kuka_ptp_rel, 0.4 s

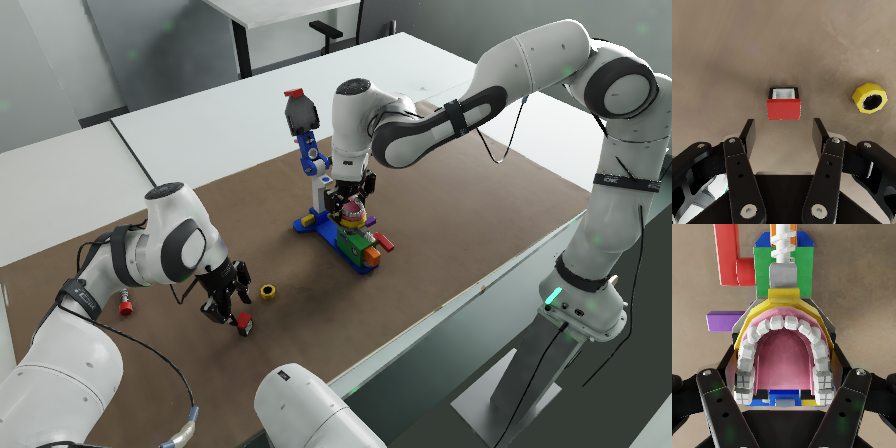R joints 16 14 32 -105 -9 118 -128, 426 34 144, 0 -1 -100, 0 100 -1, 72. L joints 94 68 -106 -142 50 96 -77, 371 386 75, -21 -14 -97, 55 -84 0, 58. Camera -175 522 868, 57 -42 -70, -59 -81 0

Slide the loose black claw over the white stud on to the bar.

R: GRIP(32.8)
L: PTP_REL {A1 -0.08, A2 -0.18, A3 2.01, A4 -1.29, A5 1.55, A6 1.88, A7 -0.32}
L: GRIP(58.4)
